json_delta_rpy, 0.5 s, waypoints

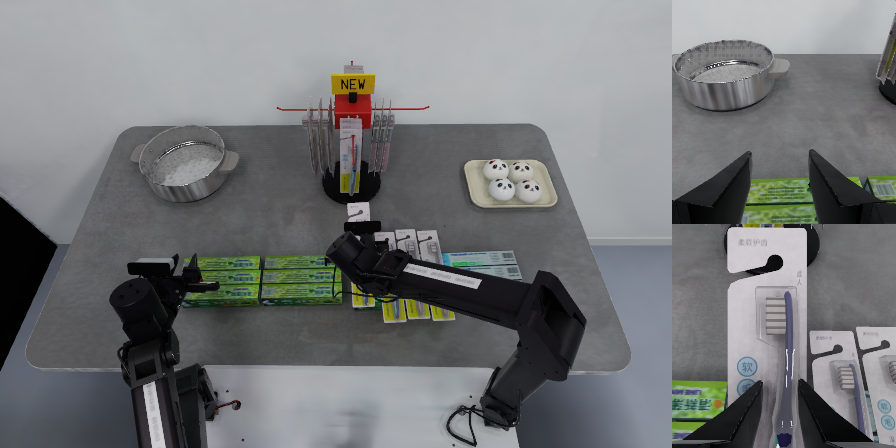R 312 -35 134, 75 2 -66, 4 -100 2, 21. L 236 329 208, 94 0 -35, 1 -100 0, 33. Camera -153 3 918, 56 3 -83, 2 -100 -2

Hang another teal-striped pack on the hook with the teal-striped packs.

{"right": {"position": {"x": 36.5, "y": 18.3, "z": 68.6}, "rotation": {"roll": 3.0, "pitch": -35.7, "yaw": -2.6}, "grip": 0.00}, "left": {"position": {"x": 0.1, "y": 0.1, "z": -0.3}, "rotation": {"roll": 0.0, "pitch": -0.1, "yaw": 0.0}, "grip": 0.37}}
